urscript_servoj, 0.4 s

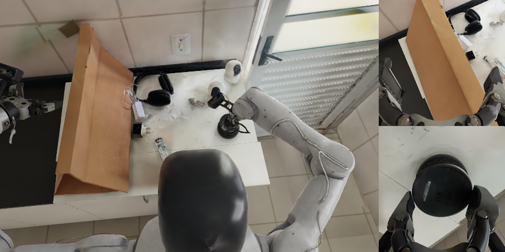R joints 17 -51 -12 -83 5 -1 71, 517 -172 75, 18 18 -97, 71 -71 0, 80. L joints 82 7 -126 -89 -20 -16 -70, 458 443 430, 76 -32 -56, -39 -92 0, 121. Camera 3 6 1107, 44 0 -90, -4 -100 -2
servoj([0.2952, -0.8819, -0.2047, -1.4430, 0.0923, -0.0218, 1.2382]) # right
rq_move(86) # right
servoj([1.4228, 0.1184, -2.1954, -1.5447, -0.3512, -0.2804, -1.2258]) # left
rq_move(0) # left

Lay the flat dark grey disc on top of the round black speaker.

servoj([0.3338, -0.8747, -0.2653, -1.4554, 0.1216, -0.0320, 1.2040]) # right
rq_move(141) # right
